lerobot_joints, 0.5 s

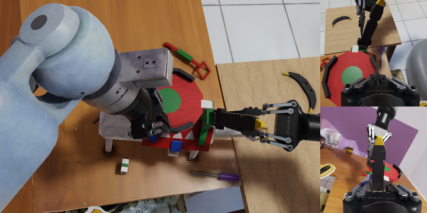R joints 9 33 -66 90 48 27 -31, 491 -23 253, 19 96 -23, 93 -9 37, 26. L joints -12 -41 38 -92 -19 33 79, 475 100 258, -5 -50 -86, -99 11 0, 7. Camera 294 213 872, 34 -16 -93, -6 -99 14
{"right_j1.pos": 9.2, "right_j2.pos": 33.2, "right_j3.pos": -66.0, "right_j4.pos": 90.4, "right_j5.pos": 48.4, "right_j6.pos": 27.5, "right_j7.pos": -31.0, "right_grip.pos": 25, "left_j1.pos": -12.4, "left_j2.pos": -40.5, "left_j3.pos": 37.7, "left_j4.pos": -92.4, "left_j5.pos": -18.9, "left_j6.pos": 32.9, "left_j7.pos": 78.6, "left_grip.pos": 7}

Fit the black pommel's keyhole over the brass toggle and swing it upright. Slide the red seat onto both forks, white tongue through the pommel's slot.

{"right_j1.pos": 10.4, "right_j2.pos": 36.4, "right_j3.pos": -64.3, "right_j4.pos": 84.2, "right_j5.pos": 61.4, "right_j6.pos": 19.0, "right_j7.pos": -43.2, "right_grip.pos": 0, "left_j1.pos": -12.4, "left_j2.pos": -40.5, "left_j3.pos": 37.7, "left_j4.pos": -92.4, "left_j5.pos": -18.9, "left_j6.pos": 32.9, "left_j7.pos": 78.6, "left_grip.pos": 0}
